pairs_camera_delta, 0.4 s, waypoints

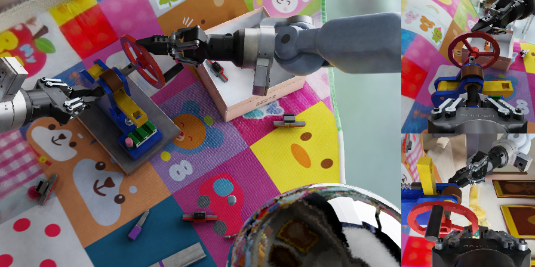R -110 -165 1024, -100 -4 3, -1 -39 -92, 13. L -202 -72 1042, 53 -16 83, 67 68 -30, 20. Camera 1113, 0 -39 -92

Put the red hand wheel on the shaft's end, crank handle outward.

R: position x=-3 y=-1 z=-1 rotation rx=-0.1 ry=-0.5 rz=+0.1 grip=-13 | L: position x=+2 y=-2 z=+0 rotation rx=+0.4 ry=+0.0 rz=+0.3 grip=-20
